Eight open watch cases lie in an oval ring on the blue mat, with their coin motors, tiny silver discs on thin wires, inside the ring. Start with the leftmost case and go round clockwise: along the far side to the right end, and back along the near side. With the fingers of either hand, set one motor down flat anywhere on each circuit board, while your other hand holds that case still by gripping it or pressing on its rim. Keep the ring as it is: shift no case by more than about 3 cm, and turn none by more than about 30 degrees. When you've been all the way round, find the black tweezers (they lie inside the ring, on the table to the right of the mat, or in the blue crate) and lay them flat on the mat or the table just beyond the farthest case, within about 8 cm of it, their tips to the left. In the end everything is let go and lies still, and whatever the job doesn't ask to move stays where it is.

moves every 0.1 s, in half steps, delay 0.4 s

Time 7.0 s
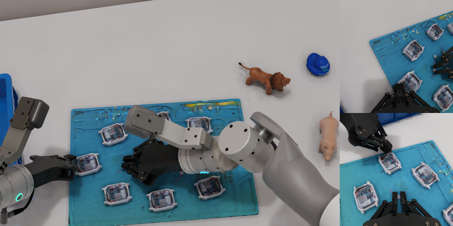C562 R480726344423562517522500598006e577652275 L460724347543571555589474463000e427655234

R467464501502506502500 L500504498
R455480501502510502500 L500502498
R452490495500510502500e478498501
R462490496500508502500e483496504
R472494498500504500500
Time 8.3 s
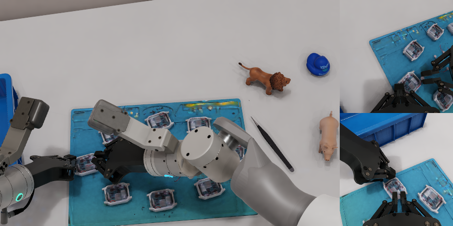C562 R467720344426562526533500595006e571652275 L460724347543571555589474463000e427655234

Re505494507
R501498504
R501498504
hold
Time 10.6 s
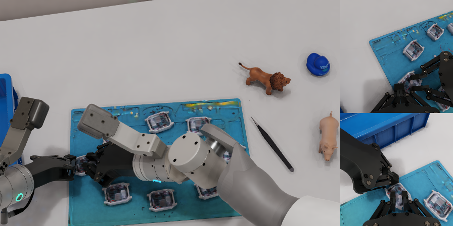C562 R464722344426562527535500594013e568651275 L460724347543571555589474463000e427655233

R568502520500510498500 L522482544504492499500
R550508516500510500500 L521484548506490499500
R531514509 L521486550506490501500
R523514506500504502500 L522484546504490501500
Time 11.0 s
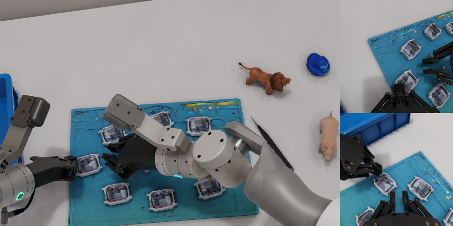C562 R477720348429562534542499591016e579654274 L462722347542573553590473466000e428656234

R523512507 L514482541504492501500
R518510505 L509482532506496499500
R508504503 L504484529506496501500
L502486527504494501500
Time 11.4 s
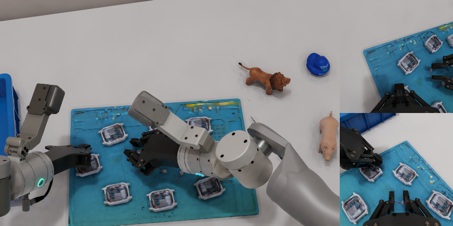C562 R484722350430561537546499589017e585654273 L467723353538573556592473472000e433658238

L506482527504496501500
L504482529506496501500
L502482529506496501500
L504486527504494501500
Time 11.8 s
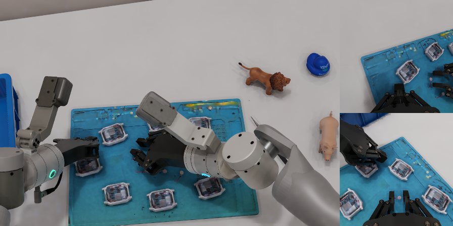C562 R486723351431561538547499588017e585654272 L469723356537573557593473474000e437659240

L499484522504496501500
L497482518
L494482515
L494484515
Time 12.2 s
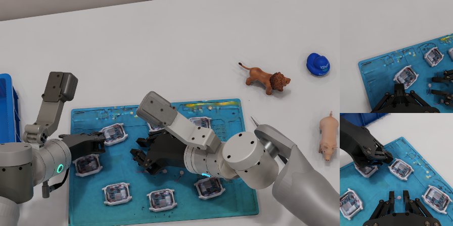C562 R486723351430561537547500588017e585654272 L471723358536573558593473476000e439659242

L494484515
L494482515
L495486509
L497492506
L497496504
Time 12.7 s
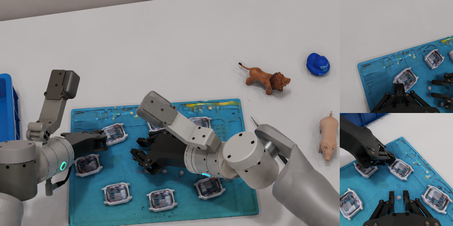C562 R486723351430561537547500588017e585654272 L472723359535573558594473477000e440659243

hold
hold
hold
hold
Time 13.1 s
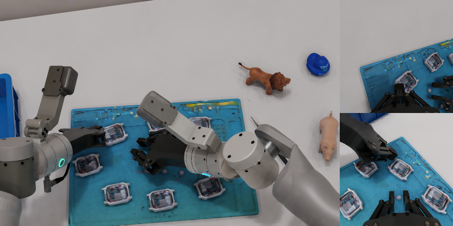C562 R486723351430561537547500588017e585654272 L471721360535572559594474477000e440659244

R500508500 L499510504
R502516500498502500500 L501520508
R500514498 L504520503
R494508497 L504512499
R494506497 L505508497
R496506497 L505510497
R496506497500498498490 L505508497
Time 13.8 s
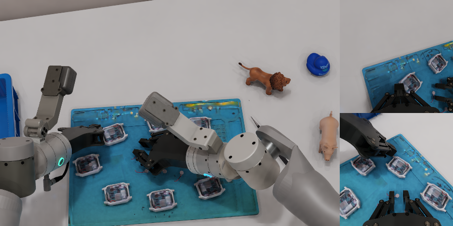C562 R487725352431562538548500588017e585655272 L470723362535572560594474477000e440658244

R499506496500498498490 L505506495
R500504498500500498494 L505504497
L505504497
L505504497
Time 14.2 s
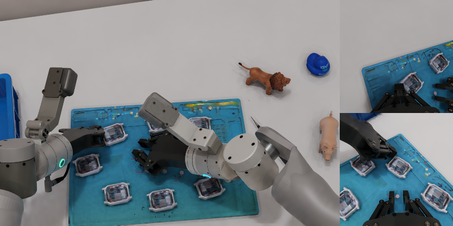C562 R486726352431561538548500588015e584655272 L470724362535572560594474477000e440659245

L505504497
R496484501500500500507 L505504497
R491464505 L505504497
R477464517 L503502496
R468476528 L503502496
R466486523 L502502498
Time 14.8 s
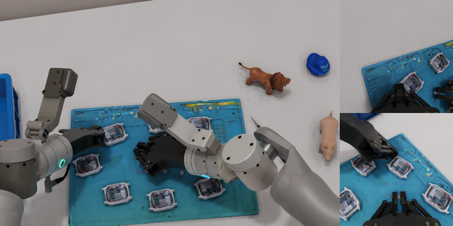C562 R486726351431562537548500588006e583654273 L470724362535572560594474477000e440659245

R473490518
R478492513
R480492511
R482492510
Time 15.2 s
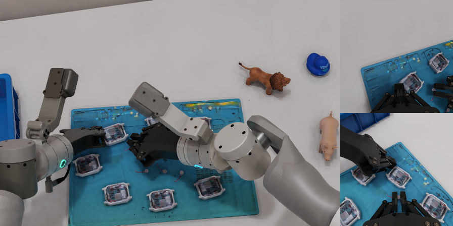C562 R482721355431562538548500588006e580653275 L471724362535572560594474477000e440659245

R482492510
R485494508
R485494508
R487494506e490486513
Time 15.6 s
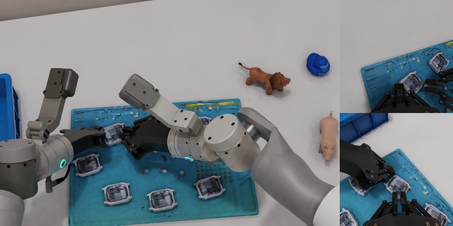C562 R479721357431562538548500588006e576651277 L471724362535572560594474477000e441659245

R490494502e496488512
R495496503
hold
R498496502
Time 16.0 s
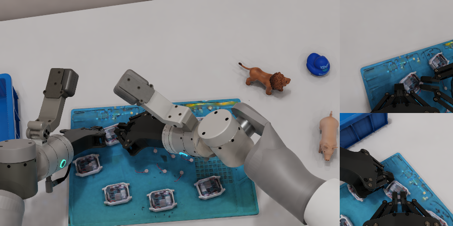C562 R476720359431562537548501588006e573649278 L471724362535572560594474477000e441659245

R496496499
R496496499
R496496499
R496498499
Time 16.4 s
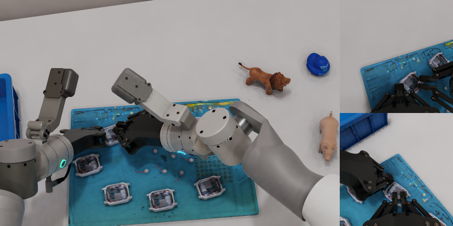C562 R477720360431562538548500588006e572648280 L471724362535572560594474477000e441659245

R498498498
hold
hold
hold
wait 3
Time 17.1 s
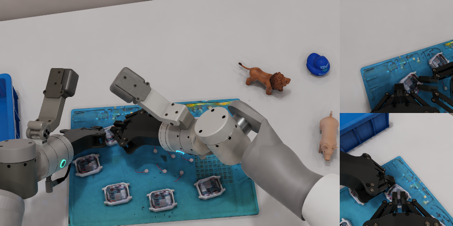C562 R476719359431561537548500588006e572648280 L471724362535572560594474477000e441659245

hold
hold
R498512502 L500502498
R495522503
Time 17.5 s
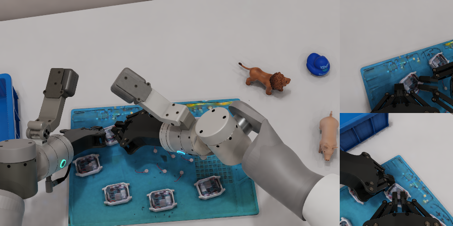C562 R476720359431562537548500588006e572648280 L471724362535572560594474477000e441659245

R493522503
R493516503
R496508501500500498514
R498502502500500498506
R498498502
hold
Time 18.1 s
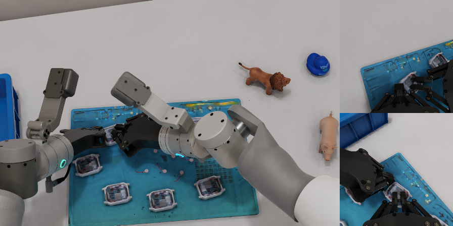C562 R476723360431562538548501588006e569647279 L471724362535572560594474477000e441659245

hold
hold
hold
R504482499
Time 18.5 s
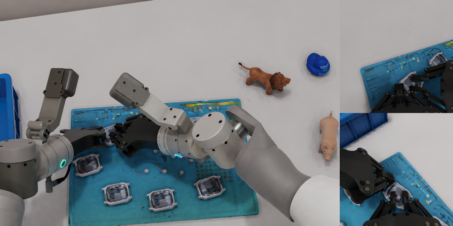C562 R475724360431562538548500588013e568647280 L471724362535572560594474477000e441659245

R509466495
R530474486500494500500 L500482498
R548492475499488496500 L500460498
R565506471497488491505 L517464511
R566504467495486491505 L533476525506498499500
R551502473497488493500 L537488524
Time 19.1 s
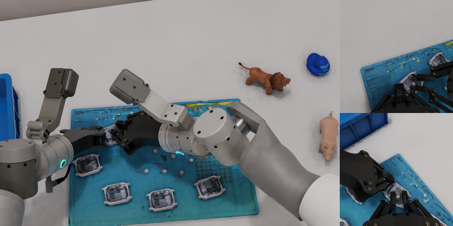C562 R477720359431562537547500588012e573648280 L471724361535572559594474477000e441659245

R535508485499492496500 L537488526
R522514485498494498500 L537488526
R520516489 L543486525
R517514492500496500500 L529488523
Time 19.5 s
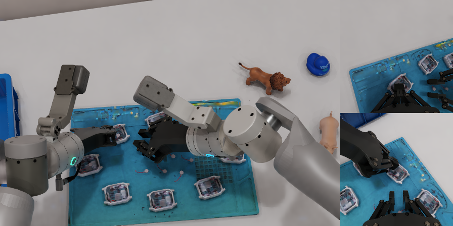C562 R490720353432567529539499592017e586648279 L478722361536572558593472476000e443660245

R509510493 L515488520
R506506499 L510488518
R504502499 L510486518
L511486518
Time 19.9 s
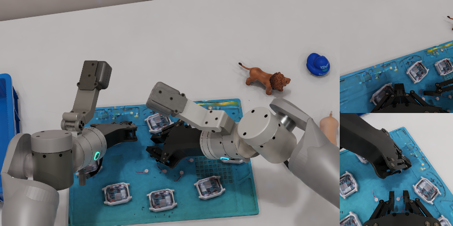C562 R493723351431568526535500594017e590648279 L487722363536573559593473476000e448660248

L508486517
L506488517
L506488517
L506486517
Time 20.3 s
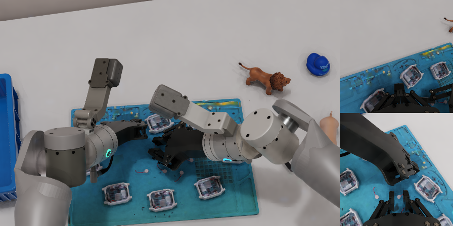C562 R494723351431568526535500594017e590648279 L490722364536573559593473476000e451660249

L500486516
L496486516
L492488513
L492486513
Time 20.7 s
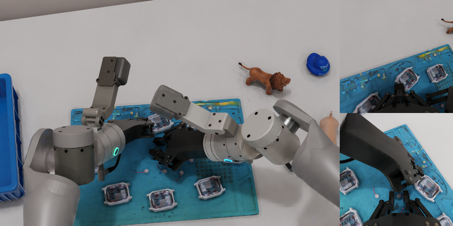C562 R494723351431568526535500594017e590648279 L493723365536573559593473476000e452660250

L492486513
L492486513
L494488511
L495494507
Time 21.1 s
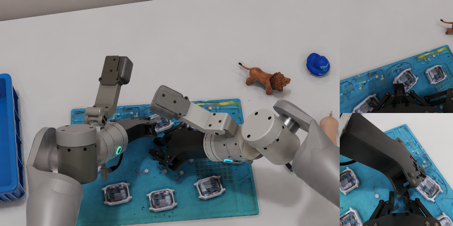C562 R494723351431568526535500594017e590648279 L493723365536572559593473476000e453660250

L495496503
hold
hold
hold
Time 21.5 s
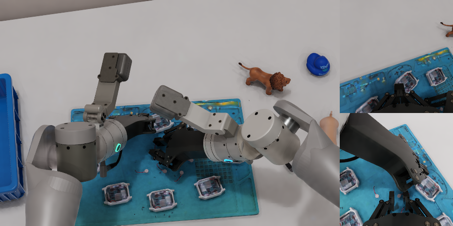C562 R494723351431568526535500594017e590648279 L493721367536572560593473476000e453660251

hold
R498508502 L502512502
R496514501 L503522505
R498516502 L506520501
R498510500 L506512499
R500508500 L504508499
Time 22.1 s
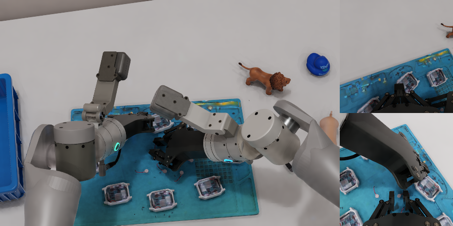C562 R494724351431568526535500594017e590648279 L492721367535572560594473477000e453660251

R498508500 L504508499
R498506500498500498490 L504504499
R498506498498500498490 L505504497
R502506500500502498494 L505504497
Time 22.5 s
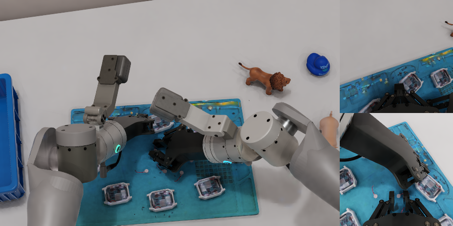C562 R494726351431568526535500594017e589649279 L492724368535572560594474477000e454659252

R504504503 L505504497
R504502501 L505504497
R504502501 L503504496
R505484507498500500507 L503504496
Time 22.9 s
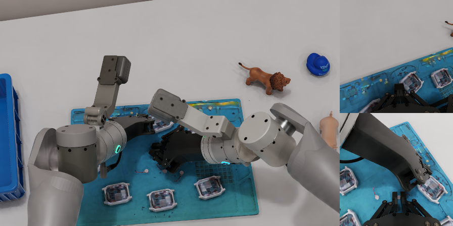C562 R493726351431568525534500594006e588649279 L492724368535571560594473477000e454659252

R504464513 L502502498
R514464528 L502502498
R521476535
R518492527
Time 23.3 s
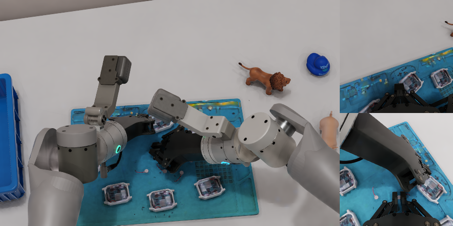C562 R494726351432569525535500594006e588648279 L492724368535571560594474477000e454659252

R512492528
R504490529
R503488533
R500490526
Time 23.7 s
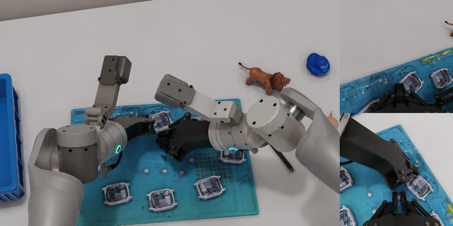C562 R497722355432569525535500594006e589646281 L492725368535571560594474477000e454659252

R500492516
R494494511 Le490496502
R490494513 Le490496502
R488492514
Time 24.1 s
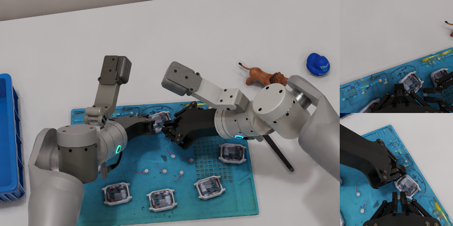C562 R499721361432569525535501594006e587644283 L492725368535571560594474477000e453659252

R489492517
R490492515
R493494509
R493496503
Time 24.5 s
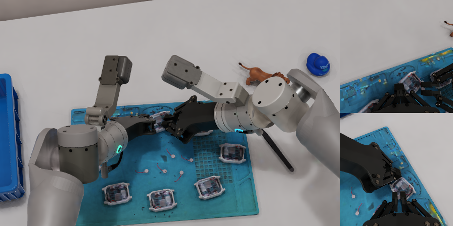C562 R499721363432569525535501594006e584643285 L493725368535571560594473477000e453659252

R496496501
R494494501
R494494501
R494496501
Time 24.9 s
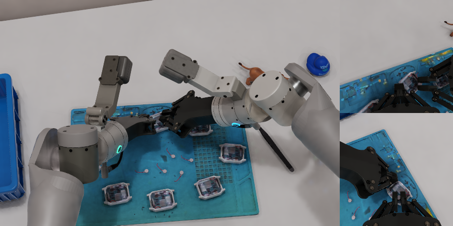C562 R498720365432569525535501594006e581642286 L493725368535571560594473476000e453659252

R496496499
hold
hold
hold
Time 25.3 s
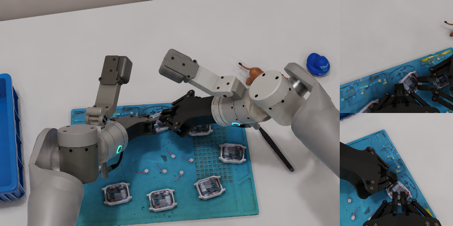C562 R498720365432569525535500594006e581642286 L493725368535571560594473476000e453659252

hold
R501512504 L498502498
R499524508
R495526505
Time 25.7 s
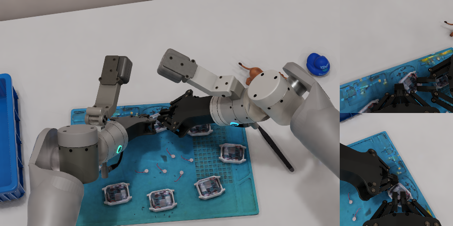C562 R497720365432568525535500594006e581642286 L493725368535571560594473476000e453659252

R493518503
R496508501500500500514
R498502500500500500506
hold
hold
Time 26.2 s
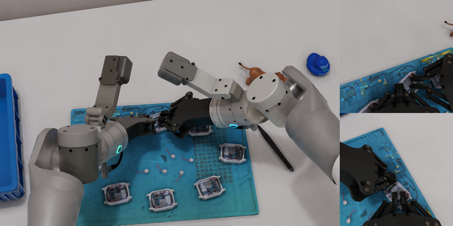C562 R497724366432568525535500594006e576641286 L493725368535571560594473476000e453659252

hold
hold
hold
R504482499
